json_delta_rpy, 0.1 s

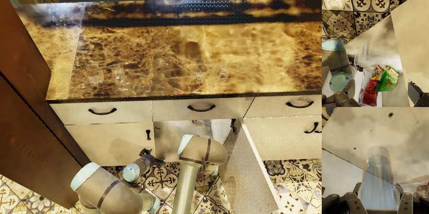R 674 -352 -803, 49 -52 -70, 72 69 0, 58. L 480 2 -518, 56 -43 -71, 61 79 0, 87. Camera -41 -1 860, 52 -2 -85, -4 -100 -1

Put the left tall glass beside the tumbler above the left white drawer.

{"right": {"position": {"x": 0.1, "y": 0.1, "z": 1.1}, "grip": 0.21}, "left": {"position": {"x": 0.5, "y": -1.2, "z": -1.7}, "grip": 1.00}}
